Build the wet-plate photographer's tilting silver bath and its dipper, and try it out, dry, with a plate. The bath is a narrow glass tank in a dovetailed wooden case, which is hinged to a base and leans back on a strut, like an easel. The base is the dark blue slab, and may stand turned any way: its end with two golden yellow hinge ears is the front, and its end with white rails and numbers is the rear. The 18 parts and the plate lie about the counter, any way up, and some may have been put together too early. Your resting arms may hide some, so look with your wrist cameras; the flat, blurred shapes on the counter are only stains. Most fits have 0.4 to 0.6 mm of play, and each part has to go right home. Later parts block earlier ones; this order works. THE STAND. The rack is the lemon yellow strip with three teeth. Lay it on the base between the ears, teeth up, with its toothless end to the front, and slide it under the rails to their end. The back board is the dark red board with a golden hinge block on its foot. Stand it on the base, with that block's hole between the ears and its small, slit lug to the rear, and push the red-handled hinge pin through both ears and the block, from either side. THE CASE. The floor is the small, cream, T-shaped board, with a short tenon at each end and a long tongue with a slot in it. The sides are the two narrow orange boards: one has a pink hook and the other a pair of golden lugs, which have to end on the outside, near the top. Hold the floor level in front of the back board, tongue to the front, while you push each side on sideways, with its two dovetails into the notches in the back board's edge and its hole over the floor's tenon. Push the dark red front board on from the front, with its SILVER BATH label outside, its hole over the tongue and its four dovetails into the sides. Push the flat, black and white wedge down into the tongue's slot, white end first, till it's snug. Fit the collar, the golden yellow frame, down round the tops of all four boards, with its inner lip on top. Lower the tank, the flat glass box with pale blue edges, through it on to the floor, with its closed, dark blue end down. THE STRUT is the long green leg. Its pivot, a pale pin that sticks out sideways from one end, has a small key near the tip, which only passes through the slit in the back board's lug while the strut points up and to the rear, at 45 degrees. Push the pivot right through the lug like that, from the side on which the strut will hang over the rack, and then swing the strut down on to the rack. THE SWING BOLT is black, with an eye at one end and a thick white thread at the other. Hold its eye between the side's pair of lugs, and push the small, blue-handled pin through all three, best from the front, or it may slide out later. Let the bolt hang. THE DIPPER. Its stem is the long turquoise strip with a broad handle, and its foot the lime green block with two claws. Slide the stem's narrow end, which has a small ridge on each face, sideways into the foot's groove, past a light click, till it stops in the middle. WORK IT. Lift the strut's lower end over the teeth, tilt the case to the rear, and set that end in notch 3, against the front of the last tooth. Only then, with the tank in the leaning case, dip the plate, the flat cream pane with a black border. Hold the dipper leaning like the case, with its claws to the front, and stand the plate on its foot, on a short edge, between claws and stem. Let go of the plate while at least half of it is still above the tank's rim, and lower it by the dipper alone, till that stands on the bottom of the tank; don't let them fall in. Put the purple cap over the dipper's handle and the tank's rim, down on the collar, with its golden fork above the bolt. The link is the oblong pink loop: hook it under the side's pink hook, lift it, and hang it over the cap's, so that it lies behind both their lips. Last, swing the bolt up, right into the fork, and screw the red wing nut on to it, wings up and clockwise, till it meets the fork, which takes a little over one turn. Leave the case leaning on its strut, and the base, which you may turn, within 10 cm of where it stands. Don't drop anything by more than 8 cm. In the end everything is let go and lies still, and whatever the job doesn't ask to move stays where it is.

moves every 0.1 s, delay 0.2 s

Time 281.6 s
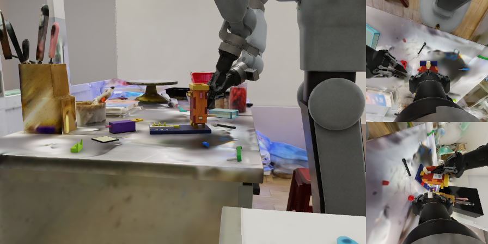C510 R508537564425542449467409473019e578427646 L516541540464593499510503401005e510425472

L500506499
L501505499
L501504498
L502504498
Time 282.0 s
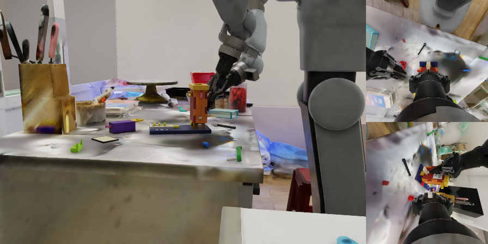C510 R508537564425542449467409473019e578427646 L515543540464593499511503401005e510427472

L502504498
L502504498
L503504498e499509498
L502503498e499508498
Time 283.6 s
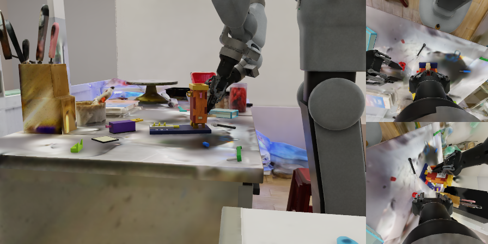C510 R511538569432557454458418461060e579417644 L516544539464593499511503401014e510429470

R516492528513496490512e513456488 L505485501505502497500
R518494531513496489500e513459487 L510476501507503496528
R517493530512495490500 L515470500508504495528
R510494520508497494500 L512478501506504497520
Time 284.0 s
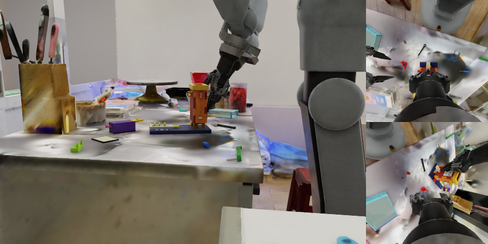C510 R519537580446576463448435445083e582400640 L518539539467594505509508401021e509427464

R509497518507498495500 L513478497506506500506
R514499520508497493500 L517473494507508501500
R513498524509497492500 L520468492508509501500
R512498524508497492500 L519468492508510502500
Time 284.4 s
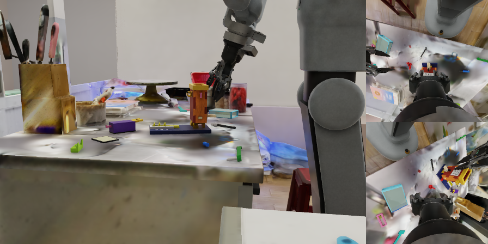C510 R524536589456585470445448435083e584390634 L523529538470594516502518402041e510423452

R512499525508496492500e501485488 L517467492508510503500
R511500526509496492500 L516466492508510503500e512495458
R512502528510496491500 L512468493508509503500e513499457
R515504531511495489500 L508472493508508503500
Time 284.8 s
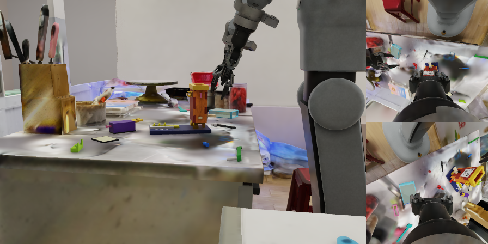C510 R531537599471593479443466426083e582383627 L529514535470590533487530406041e515418434

R515508531512495487500 L505472494507508503500
R514512528512495487500 L505473494507507503500
R510516521511494487500e470508485 L501473496508507504500
R508518517510494487500e468514486 L499474496508507504500
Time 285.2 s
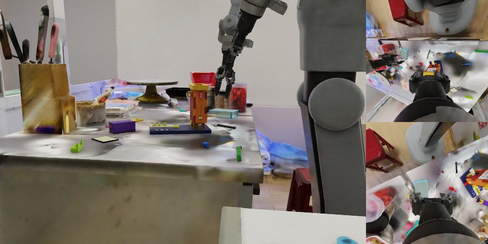C510 R538540609488599492444486419083e575381622 L531504532471585544478539410041e521417420

R503512509505496493500 L498484497505504503500
R499504503502498498500 L498486498504504503500
L498484498504505503500
L496484498504504503500
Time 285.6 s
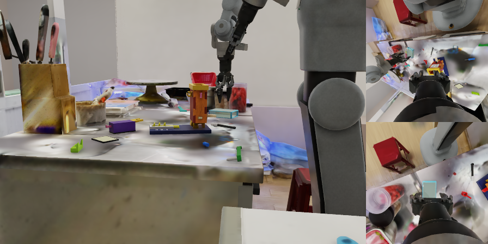C510 R540545614500600500448500415083e567384618 L531496531472579554468545417041e530418406

L497489499503502502500
L496491499503502502500
L496492499503502502500
L496493499503502502500
